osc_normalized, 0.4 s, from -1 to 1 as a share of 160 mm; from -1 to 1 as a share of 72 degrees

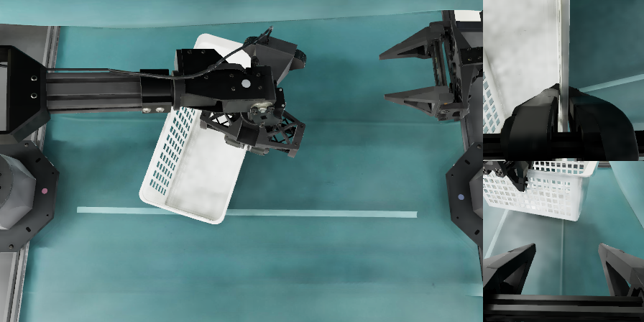R 169 -226 189, 0 96 -28, 100 -1 -1, 67. L 73 9 138, 2 5 -100, -29 -95 -6, 2. Camera -160 10 818, 28 1 -96, 1 -100 -1

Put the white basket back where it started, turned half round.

[0.000, 0.000, 0.000, 0.000, 0.000, 0.000, -1.00, 0.003, 0.182, 0.016, 0.009, -0.004, 0.389, 1.00]
